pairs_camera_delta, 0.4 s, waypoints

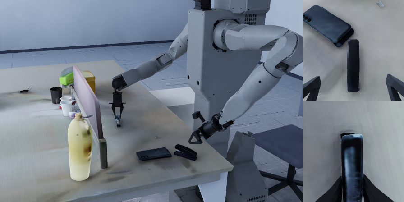R -212 101 2189, 2 100 0, -100 2 -7, 27. L 215 184 1732, -61 49 63, 57 -29 77, 89. Camera 887, 0 -94 -34

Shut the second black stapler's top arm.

R: position x=+3 y=+10 z=+6 rotation rx=+0.6 ry=+0.5 rz=-0.1 grip=+29 | L: position x=-2 y=-1 z=-2 rotation rx=-0.2 ry=-0.3 rz=+0.5 grip=+1
